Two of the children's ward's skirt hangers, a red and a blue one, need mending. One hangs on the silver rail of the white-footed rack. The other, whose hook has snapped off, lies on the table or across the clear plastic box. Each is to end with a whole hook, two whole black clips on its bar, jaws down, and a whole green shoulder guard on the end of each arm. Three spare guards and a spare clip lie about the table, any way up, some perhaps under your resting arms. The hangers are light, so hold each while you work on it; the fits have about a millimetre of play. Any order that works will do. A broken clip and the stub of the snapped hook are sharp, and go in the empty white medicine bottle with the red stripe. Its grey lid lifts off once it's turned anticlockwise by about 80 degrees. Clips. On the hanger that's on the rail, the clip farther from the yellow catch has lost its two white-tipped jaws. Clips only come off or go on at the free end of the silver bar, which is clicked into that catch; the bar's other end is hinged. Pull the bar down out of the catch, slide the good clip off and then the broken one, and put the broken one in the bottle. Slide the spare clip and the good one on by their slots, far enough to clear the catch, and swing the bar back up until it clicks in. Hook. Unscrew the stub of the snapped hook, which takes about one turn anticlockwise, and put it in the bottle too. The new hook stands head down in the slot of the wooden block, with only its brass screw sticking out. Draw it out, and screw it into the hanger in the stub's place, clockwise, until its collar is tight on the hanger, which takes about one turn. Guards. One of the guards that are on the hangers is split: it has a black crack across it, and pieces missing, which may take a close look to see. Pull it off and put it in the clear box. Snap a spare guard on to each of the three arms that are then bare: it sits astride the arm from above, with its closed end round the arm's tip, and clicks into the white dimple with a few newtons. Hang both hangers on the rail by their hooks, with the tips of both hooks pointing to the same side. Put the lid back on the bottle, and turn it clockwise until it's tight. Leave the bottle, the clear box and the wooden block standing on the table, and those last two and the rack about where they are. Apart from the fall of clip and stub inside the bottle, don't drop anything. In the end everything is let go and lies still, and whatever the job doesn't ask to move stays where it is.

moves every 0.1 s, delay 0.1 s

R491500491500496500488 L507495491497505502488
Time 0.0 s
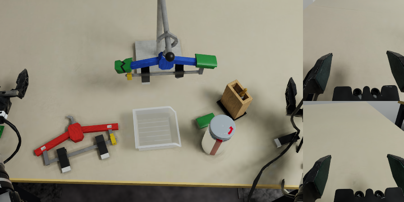C562 R589647336513510599599502486082e559635253 L419651347504518598599485499082e438631263

R483499482500493500488 L514490482494510505488
R473498475501489500493 L520486477492513506493
R469493474503487501500 L522479479493514505500
R471494476502488501500 L519484481494512503500
R471495476503488501500 L518487481494512503500
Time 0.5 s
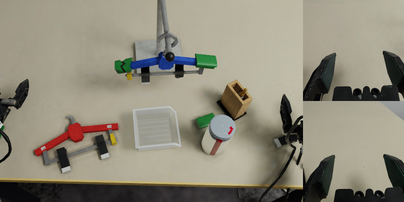C562 R580648326500510599600500500071e559640242 L425647338518529594598493484071e434634255

R470498474502488502500 L517489480493512503500
R471500472502487502500 L516489479493511504500
R471500472502487501500 L516489478492511504500
R470501471502487501500 L516489477492511503500
R470502472502488501500 L515489478492511503500
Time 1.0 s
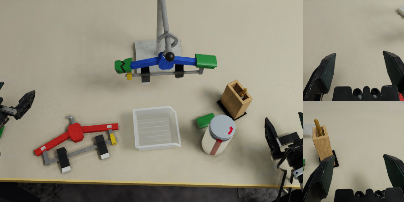C562 R568650314481510598598500519071e557642230 L432642329531541586594498467071e429632250

R470502472502488501500 L515490478493511503500
R469502472502488501500 L514490477492511503500
R470503473502488502500 L513490477492510503500
R469503475502489502500 L513490477492510503500
R471503477502490501500 L512491479493509503500
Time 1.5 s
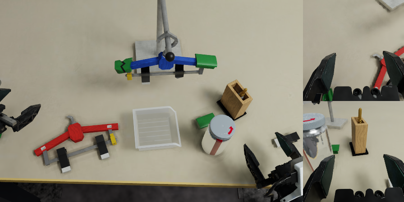C562 R555652303464508593593500536071e554642220 L439637320542552574587501451071e424626247

R473503480501491501500 L510492481494508503500
R478503484501493500500 L508494485495506502500
R483505490500495500500 L506494486495505501500
R487506495 L504494488495504501500
R491507497499498500500 L503493490496503501500
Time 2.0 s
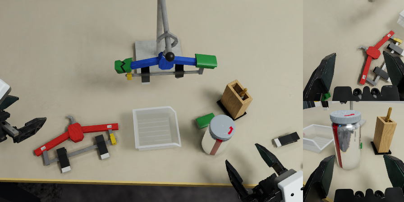C562 R546652298454505589589500546071e552642216 L444634313547560564580501440071e422621246

R493506498 L502495492497502500500
R494506499 L502496492497502500500
R494507499499499501500 L501495493498502500500
R495506499 L501494493498502500500
R495507499 L500494494498501500500
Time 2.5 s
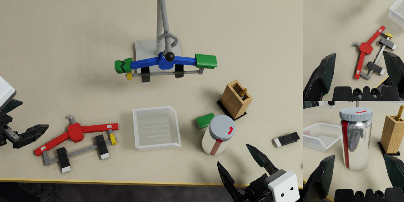C562 R543654298452505587588499548071e551642216 L446632309550564558576501435071e420618246

R497505498 L499495496
R499504498 L497497499
R501503498 L496498500
R501503498 L495498501
R501503498 L495497501500498498500
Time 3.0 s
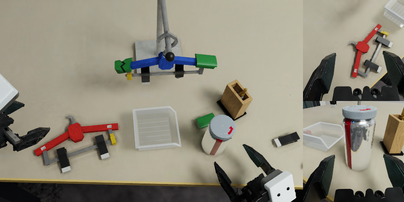C562 R542654298451505587587499549071e550643217 L447632308550565557575501434071e420617246

R501503498 L495497501500498498500
R501502499 L496497501
L498498501
hold
hold
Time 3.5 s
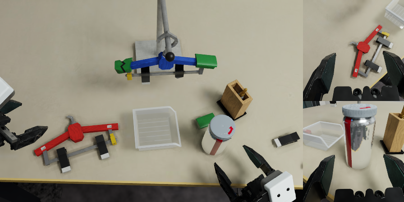C562 R542655297452505587587500548071e550643217 L446631309550564558576500435071e420617246

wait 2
R497501507500499500500
R493501513
R490502519
R489502518500498501500
R492502513
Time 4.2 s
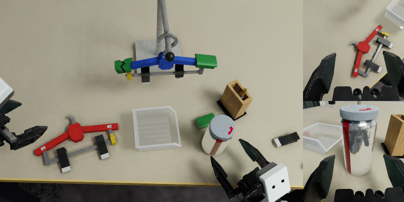C562 R539655303451505587587500549071e550644220 L446631309550564558576499435071e420617246

R493502511
R494501510
R493500510
R494500508
R494500508
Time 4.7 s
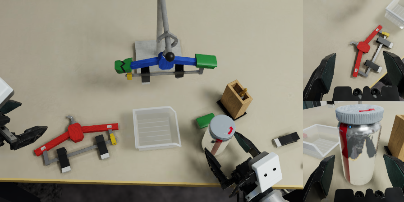C562 R537656306450505586587501550071e549645225 L446631309550564558576499435071e420617246

R494499509
R494499509
R495499506
R496499504500500500460
R498498502501500500460
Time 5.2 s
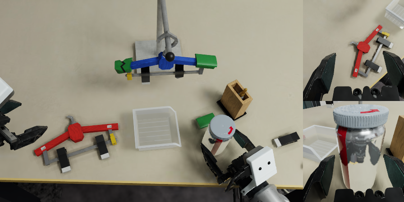C562 R536656309450506587587501550057e549646227 L446631309550564558576499435071e420617246

R498497502501499500460
R497497502501499500460
R498497502501499500460
R498497501501499500460
R499498501
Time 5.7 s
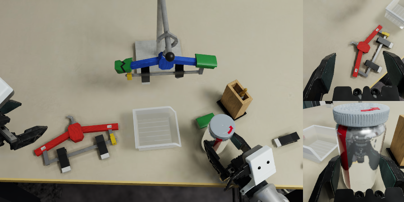C562 R536656309450506587587501550053e549646227 L446631309550564558576499435071e420617246

hold
hold
hold
hold
R499488501 L510498497504507499500
R498477502500499499490 L521495495508514499500
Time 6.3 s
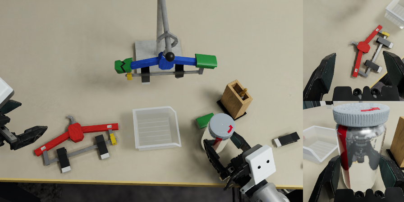C562 R535655309450506586586501551053e550645228 L447632308551564557575499434071e420618245

R492469502502494496490 L530491494512519498500
R487470502503489494490 L532488494513520498500
R484475502504485492490 L532490493512521498500
R481480500504483492490 L532490492512521499500
R483486499504483491490 L533492492512521499500
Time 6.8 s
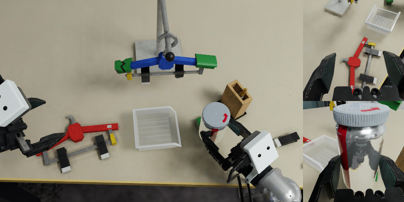C562 R530644311437508577576488564053e555643232 L460628305569552549553509416071e421621246

R484489499504483491490 L533492492513521499500
R486492499504483491490 L532492493513521499500
R488495499504484490490 L531493492512521499500
R489496498505484490490 L531493492512520499500
R489497498505484489490 L531494492511520499500
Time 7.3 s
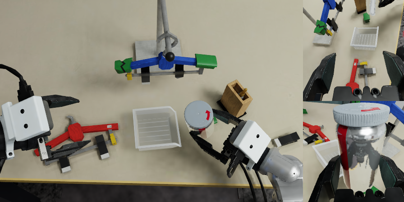C562 R523639311420514558553473580053e560640240 L473625302584542534525524406071e424624250

R489497498505484490490 L531494492511520499500
R489498498505484489490 L531495492511520499500
R489498498505484490490 L530495492511520499500
R489499498504484489490 L531495492512521499500
R489499497504485490490 L530496492511520499500
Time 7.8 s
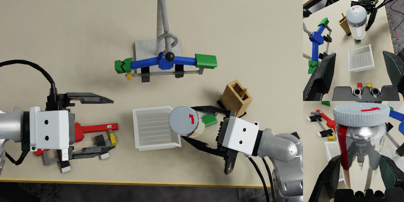C562 R517637310410523537525460588053e561636248 L487621299593534513498541409071e429626257

R490499498504487491490 L527498493510518500500
R492499499503490493490 L521499494507514500500e507494513
R494499500503493495490 L517502497505509501500e504494509
R496499500502495496490 L515504498503506500500
R497498501502496497490 L514504498502505499500
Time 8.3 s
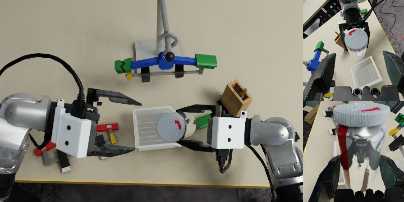C562 R512638309408532523506454589053e561634254 L495621298594533500482550415071e433626262

R497496502502496498490 L511503500502503499500
R498496502502497498490 L510503501502503500500
R497497502502497498490 L510502501502503500500
R497497502502497498490 L510502500502503500500e502496505
R498496503 L508502500502503500500e500495504
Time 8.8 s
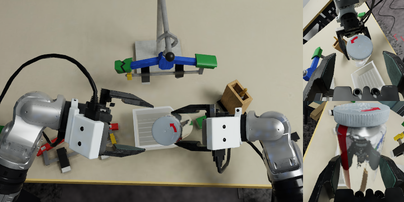C562 R511637308408536517498452588053e560632256 L499623298594533497479552417071e435626264

R499496503e503494504 L506500499
R500496503e503495503 L505498498
R500494503 L503497498
R499493503 L502497498
R500493504 L502497498
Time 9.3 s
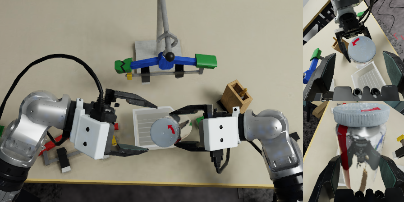C562 R510638308409538516495452588053e561631257 L500624298594533496478552418071e435626265

R501494504 L502497498
R501496503 L502497498
L502498499
hold
hold
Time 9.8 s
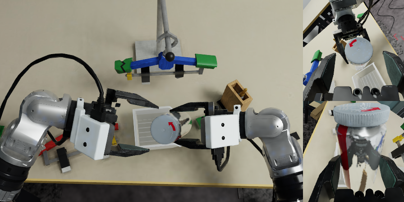C562 R510637309408536517497451587053e561631257 L500623298594533495477553418071e436626265

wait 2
L503505503500499500500
L505509505501498501500
L504510505
L504510504
L505508503
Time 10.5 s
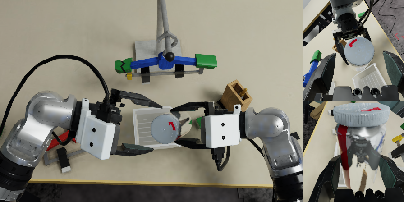C562 R510637309408536517497451587053e561631257 L502625299594533496478553418071e437626266

L506507503
L504506502
L505505502
L506504501
L506504501
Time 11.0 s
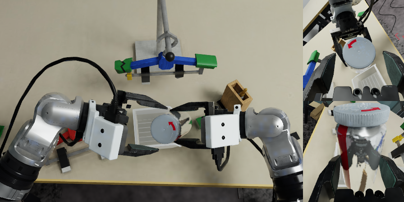C562 R510637309408536517497451587053e561631257 L505627299594533496478553418071e438627266

L503503501501499501460
L501502501501499501460
L500501501501500501460
L500501501501500500460
L500501501501500500460
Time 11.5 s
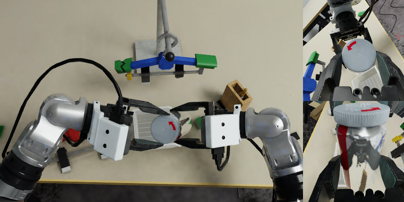C562 R510637309408536517498451587053e561631257 L506627299594533497479553418050e439627266

L500501500501500500460
hold
hold
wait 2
R499500500502504502490 L500500500497494497490
R499500500504509505490 L500500500495489494490
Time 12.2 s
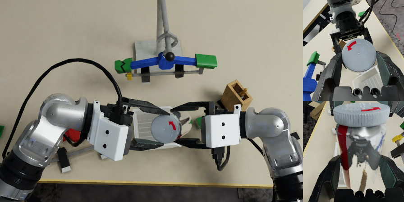C562 R510637308408536517498452587053e561632256 L506628299595532497479554418050e438629265

R500498502506513508490 L500498502493484491490
R500495503507514509490 L500496503493483490490
R499495503507514509490 L500496503493483490490
R499496503508514508490 L500496502493483490490
R499496503508514508490 L500497502493483490490
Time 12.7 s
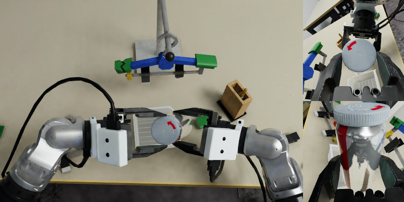C562 R511637308410523538521447582053e561636248 L506628299596520518507546412050e437634258

R499496502508514508490 L500497501493483490490
R500496501507514508490 L500497500493484490490
R500497500507513507490 L500498499492484490490
R500498500507513507490 L500499499492484491490
R500499500507514507490 L500499499492485491490
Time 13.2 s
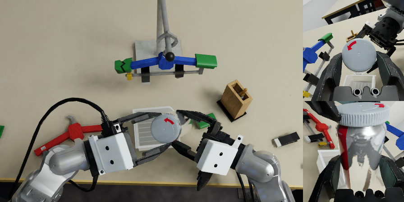C562 R511637308418508557543444570053e557641240 L507627300591509541536534413050e438639251

R500499500507514507490 L500500499492485491490
R500499500507513507490 L500501499492485491490
R499499499505508504490 L499498497495490495490
R499500498502504501490 L498497495497496499490
R499502498 L498496494
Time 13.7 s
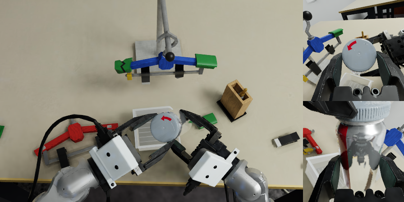C562 R511636308427497569558443558053e553644235 L506625300582503557555523419050e441643246

R499504498 L499498495
R500504499 L499498495
R498504497 L500497493
R498503497 L499496493
R498502498 L500496493
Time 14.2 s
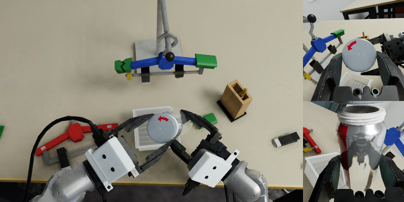C562 R511636308429497570559443558053e553644234 L505623299582504558555523420050e440643246

L501498495
L501501496e495496501
L502502497e495497500
L503502497
L504502497
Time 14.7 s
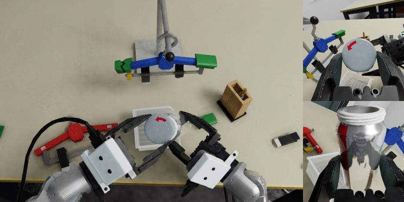C562 R511637308428497570559443558053e553644234 L505621298582504558556523420050e439642247

L503502497
L502502498
L501502499
hold
hold
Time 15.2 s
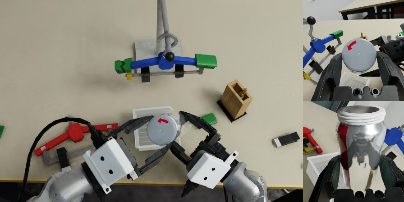C562 R511637308428497570559443558053e553644234 L505622298582504557554522419050e439642247

hold
R510494503499502501490 L493490496
R521488507498504502490 L486480493
R531483510497506503490 L476473493
R535481511496507504490 L469472495500498500490
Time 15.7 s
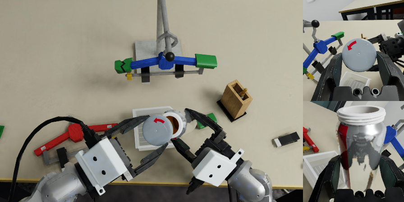C562 R516634310431498573561445557053e555643234 L501617296583504556554522419050e437640247

R534480511496507504490 L468474497
R536480511496508505490 L465488502496495501490e478484490
R539481510496508505490 L462503507493492501490e478487478
R540482510496508505490 L461511510492490500490
R541488507496509505490 L467514514493488499490
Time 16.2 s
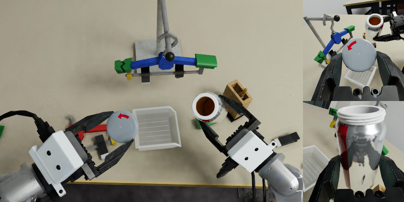C562 R531627314440499580570452552053e559641234 L487615296578511562560517422050e430635243

R543495505496511506490 L471521517493487501490
R545500503495512507490 L473527519493487502490
R544507501495512507490 L478530522493487502490
R543511498495512507490 L484532525492487502490e501502497
R542515497495512507490 L487534526492487503490e502502502
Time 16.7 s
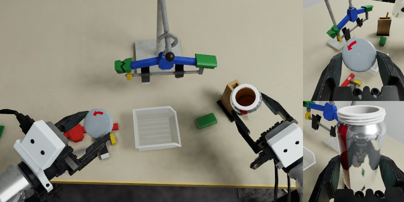C562 R548629314454501589582462543053e561640232 L477626304566519573573509432050e430636237

R528508498497508505490 L491524518494491502490
R526509498497508505490 L493522519495491502490
R528513497497509506490 L493525523495490502490
R535518497496511508490 L492532528493489502490
R526511498498508505490 L493524519495492502490
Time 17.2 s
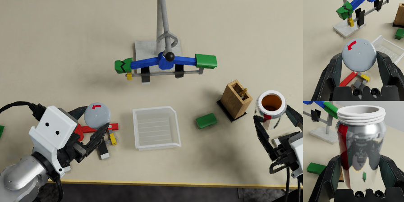C562 R560636313466503594590472533053e560640229 L475638313555529578581503442050e432638240

R523510502498508505490 L494522520495492503490
R522513504497509506490 L495524524494490503490
R527517507496512509490 L494530530492488502490
R520510505498508506490 L494523519494492502490
R516508514498508506490 L493522521493491503490
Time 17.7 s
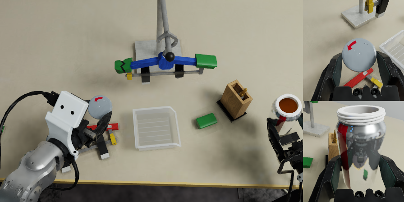C562 R568642314478505597596482523053e558641231 L474649323544538581588499452050e437640247

R513508523497510507490 L494519527493490503490
R513511529496511509490 L493522533492488503490
R509515532495511508490 L490523535490487504490
R507514535495510507490 L489519537489486504490
R504512531495509506490 L490514533491488503490
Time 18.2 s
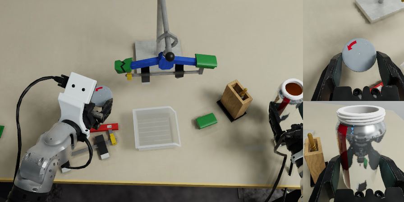C562 R571645326491506599599494509053e556642240 L472656337530548582594497467050e444639257

R504513526496507505490 L490516526492489503490
R502513521497506504490 L491515522493491503490
R502511519498504503490 L494511521495493503490
R501506512 L495506514498495502490
R501506508 L497506508500497502490
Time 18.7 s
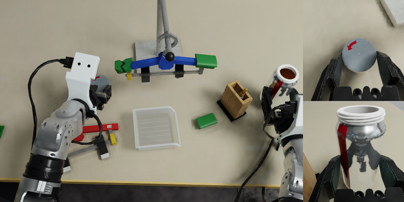C562 R572651335499510599600501501053e554641250 L469664345518558579598496480050e450636266

R500506505500501499490 L499505505
R500505506 L500504505
R499504505 L500503506
R500501505 L501500505
R499501504 L502499504
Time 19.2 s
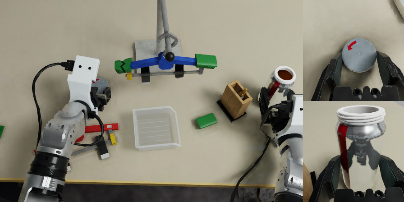C562 R572655336501511599600501499053e553640252 L468669346516559579598497482050e451635267

R499501504 L503498505
R499502503 L503500504
R499501503 L502500504
R499499503500499500518 L502500502500501501521
R499499503500499500518 L502500501499501501521
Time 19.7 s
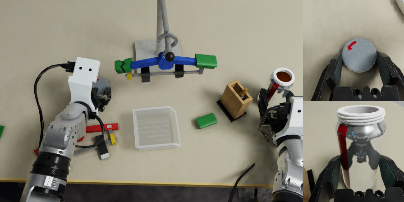C562 R572656336501510599600501499054e553639254 L468669347516557581598497482052e452635267

R499498502500499500516 L502499500499501501518
R499497502
R498495503
R499496503
R499497502
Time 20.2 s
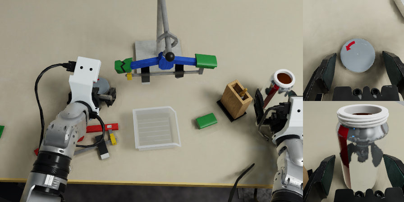C562 R572656337500510599600501499069e553639254 L469669347517557580598497481070e452635267

hold
hold
hold
hold
R501499493 L498489493
R501498485 L497479486
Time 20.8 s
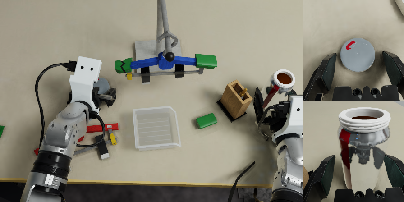C562 R572656337500510599600501500069e553640252 L468669346516559579598499481070e451635266

R501496480 L493466483503502503500
R499494479 L492458486505503505500
R500493481 L491460488506504507500
R498490481500497500500 L490461488506504508500
R498487480500495498500 L486461489507505510500
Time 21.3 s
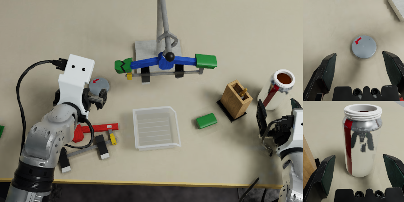C562 R572655328499511599600499501069e554643243 L464655340513556581597510477070e444635263

R497487480499494497500 L486464491507505510500
R495484480500492496478 L489464490508506512460
R495482479499490494478 L491461489509507514460
R497488485499493496487 L496471492507505509466
R497486488499493496500 L502476491507505510485
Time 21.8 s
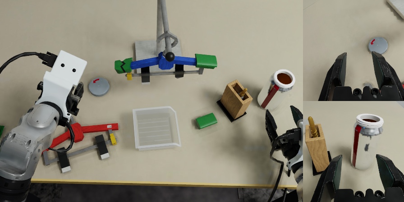C562 R569648320487514598598489515048e558642235 L458640335509550586590532472028e437631262

R496486487499492496500 L507478489508506512495
R496484485499490494500 L512477485511507516500
R495482487499490494500 L518479484512507517500
R495481491499490494500 L524484484513506517500
R495481492498490494500 L524487485513505517500
